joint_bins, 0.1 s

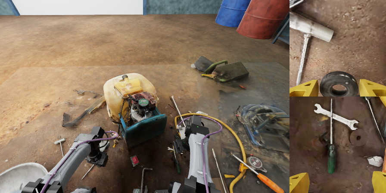R joints -22 70 57 -70 -3 -27, 199 -280 393, 14 1 -99, 9 -100 0, 58. L joints -9 71 45 -66 0 7, 169 185 332, -4 1 -100, -28 -96 0, 38. Camera -84 -48 1106, 70 -4 -72, -5 -100 1

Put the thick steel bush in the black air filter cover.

128 128 128 128 128 128 160 137 138 135 130 128 134 0
